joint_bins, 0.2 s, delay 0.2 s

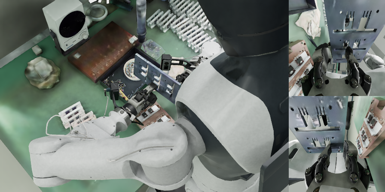R joints -66 -48 35 -82 47 -28 68, 252 -26 137, -17 98 10, -2 10 -99, 34. L joints 16 -44 36 -97 -54 -42 -7, 305 18 142, 17 -98 -13, 2 -12 99, 45. Camera -182 448 1266, 38 -31 -87, -63 -78 0

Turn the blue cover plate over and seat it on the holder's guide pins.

128 128 128 128 128 128 128 38 133 127 121 129 130 132 127 93
